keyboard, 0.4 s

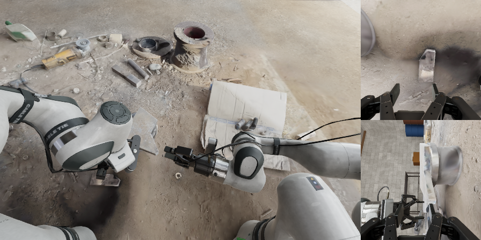R -19 642 303, -95 1 33, 1 100 2, 54. L -250 661 256, -34 94 1, -2 0 -100, 67. Camera 769, 4 81 58, 100 -5 0

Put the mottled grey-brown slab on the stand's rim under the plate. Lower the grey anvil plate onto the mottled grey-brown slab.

R> a8 f15 e1 j1 L> f23 s8
